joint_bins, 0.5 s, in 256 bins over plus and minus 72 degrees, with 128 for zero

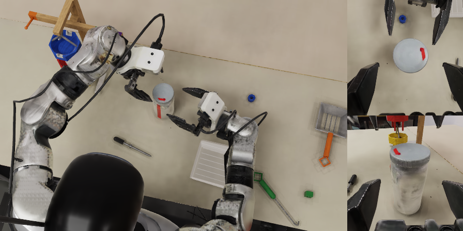R joints -39 -24 7 30 20 -3 70, 339 -40 84, 25 95 -17, 97 -25 2, 70. L joints -85 36 -48 35 -15 30 -83, 349 20 141, -3 -58 -81, -100 7 -1, 71. Camera -22 -115 992, 34 8 -94, 24 -97 0

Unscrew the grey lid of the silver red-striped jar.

110 139 131 162 122 111 134 219 127 112 125 155 133 103 127 218
